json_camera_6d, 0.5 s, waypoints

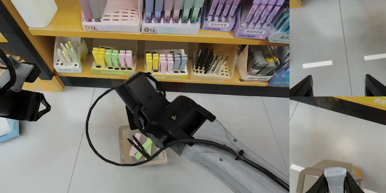R -6 35 506, -17 -8 98, 97 -21 15, 21. L -293 26 458, 8 14 99, 98 15 -10, 59. Camera 678, 0 -53 -85
{"right": {"position": [-0.006, 0.035, 0.506], "rotation": [-0.194, -0.975, -0.112, 0.966, -0.210, 0.152], "gripper": 0.021}, "left": {"position": [-0.293, 0.026, 0.458], "rotation": [0.158, -0.979, 0.129, 0.985, 0.146, -0.096], "gripper": 0.059}}

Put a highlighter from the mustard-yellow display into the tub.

{"right": {"position": [-0.025, 0.094, 0.513], "rotation": [-0.272, -0.953, 0.131, 0.956, -0.253, 0.150], "gripper": 0.010}, "left": {"position": [-0.293, 0.026, 0.458], "rotation": [0.158, -0.979, 0.130, 0.985, 0.146, -0.097], "gripper": 0.060}}
